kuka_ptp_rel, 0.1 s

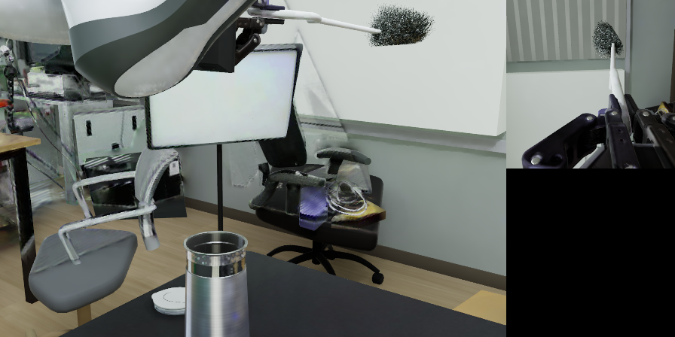R joints -4 4 8 -113 -83 81 30, 526 -245 523, -14 -99 -5, 5 4 -100, 12. Camera 96 343 513, 60 -76 -25, -79 -62 0

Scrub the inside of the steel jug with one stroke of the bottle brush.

PTP_REL {A1 -0.09, A2 -0.43, A3 -0.07, A4 0.44, A5 1.45, A6 0.93, A7 -0.22}
GRIP(0.0)
